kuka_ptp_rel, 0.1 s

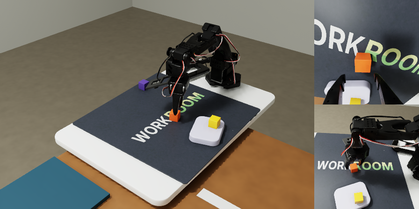R joints 11 35 -33 89 22, 252 -47 47, -2 0 -100, -99 -14 2, 39. Camera 1054 290 606, -75 -38 -54, -45 89 0

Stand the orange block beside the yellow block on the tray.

PTP_REL {A1 -0.10, A2 -0.35, A3 0.64, A4 -0.26, A5 -0.14}
GRIP(37.4)
